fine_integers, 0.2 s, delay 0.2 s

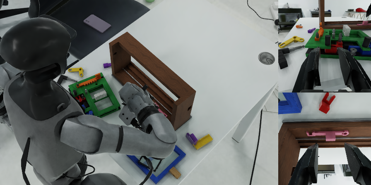R 287 -94 72, 48 -5 -87, 9 100 0, 41. L 115 156 37, 97 -24 2, -24 -97 0, 28. Camera -168 -475 1054, 40 38 -84, 69 -72 0
28687,-9409,7233,1237,26320,-331,4095,11491,15615,3685,20705,-2532,21125,2767

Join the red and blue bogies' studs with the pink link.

29055,-9330,7332,1190,26175,-361,4198,11488,15603,3686,20696,-2546,21130,2862
